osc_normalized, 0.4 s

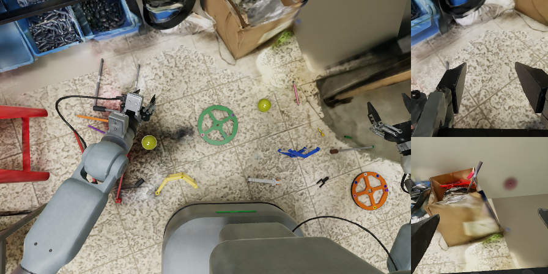R 425 -341 537, 94 23 -25, 24 -97 3, 101. L 473 329 334, 72 -22 -66, -30 -95 -1, 51. Camera 293 200 1105, 5 -9 -100, -1 -100 9

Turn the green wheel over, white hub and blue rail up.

[0.000, 0.000, 0.000, 0.000, 0.000, 0.000, -1.00, -0.186, -0.345, -0.497, -0.010, 0.049, 0.045, 0.01]
